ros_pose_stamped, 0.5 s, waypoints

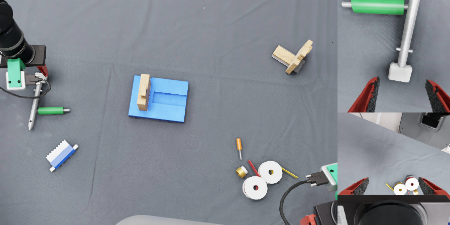R 194 -266 194, -11 1 -99, -32 95 4, 98. L 476 399 55, -17 -3 -98, -14 99 -1, 50. Camera 206 41 921, 22 2 -97, 9 -100 0
right_pose: {position: {x: 0.1941, y: -0.2663, z: 0.1938}, orientation: {x: 0.161, y: -0.985, z: -0.014, w: 0.051}}
right_gripper: {position: 0.0976}
left_pose: {position: {x: 0.4756, y: 0.3989, z: 0.0553}, orientation: {x: 0.070, y: -0.994, z: 0.010, w: 0.088}}
left_gripper: {position: 0.0497}

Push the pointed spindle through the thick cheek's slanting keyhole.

right_pose: {position: {x: 0.1941, y: -0.2664, z: 0.1938}, orientation: {x: 0.161, y: -0.985, z: -0.014, w: 0.052}}
left_pose: {position: {x: 0.4871, y: 0.3985, z: 0.0581}, orientation: {x: 0.014, y: -0.995, z: 0.002, w: 0.103}}
left_gripper: {position: 0.0496}
